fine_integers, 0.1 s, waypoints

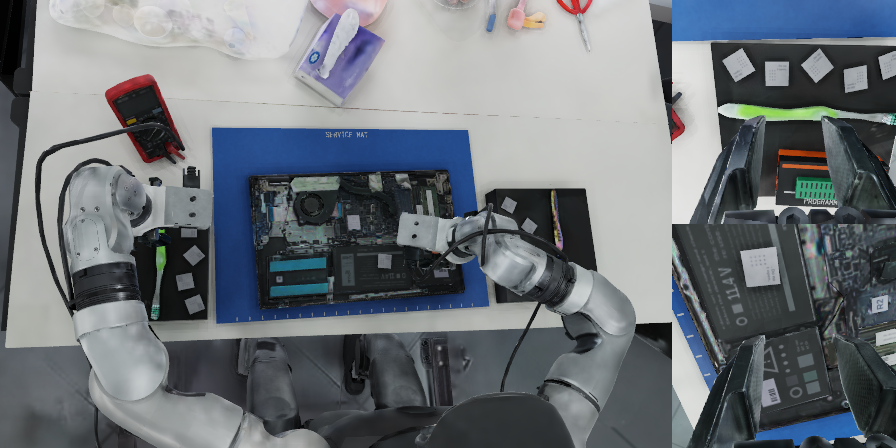R 275 -97 61, 4 22 -97, 98 -19 -1, 40. L 295 289 125, -2 -25 -97, -100 0 2, 34. Camera 150 200 858, 20 -20 -96, -3 -98 19
27453,-9741,6128,-22973,-18993,-2557,3967,29537,28902,12485,20808,-20760,2485,3424

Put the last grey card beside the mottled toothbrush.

26568,-7097,5767,-22323,-19422,-2691,4032,29514,28920,12435,20744,-20849,2683,3506
